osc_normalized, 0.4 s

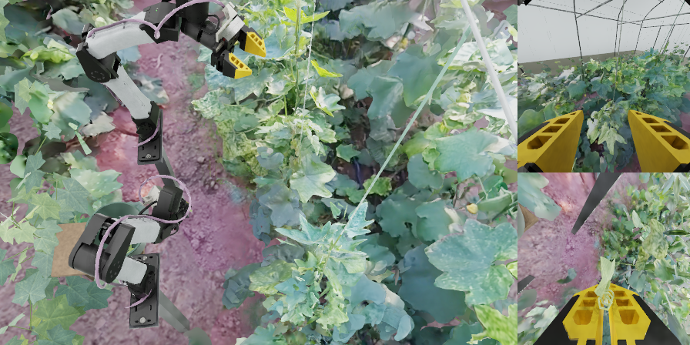R 102 -4 730, 14 60 -78, 64 55 54, 4. L 356 129 1230, 79 -59 -15, -59 -81 4, 59. Camera 324 -575 2046, 2 45 -89, 100 -8 -2

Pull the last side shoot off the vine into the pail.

[-0.358, -0.034, -0.010, -0.201, 0.128, -0.003, 1.00, -0.170, 0.314, -0.078, 0.062, 0.126, 0.119, -0.26]
